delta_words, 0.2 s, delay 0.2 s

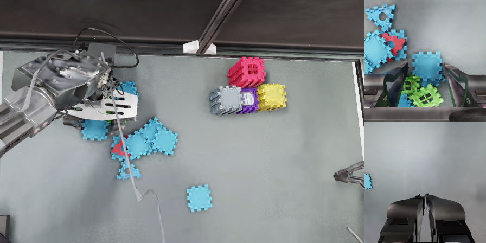R 448 608 10, -43 90 6, 90 43 7, 0. L -35 681 114, -1 98 -21, -100 0 6, 54. Camera 713, 20 96 17, 98 -20 0

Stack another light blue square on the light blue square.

R right 0 L left 2 down 8 near 3 tipnear 1 tipleft 1 open 1
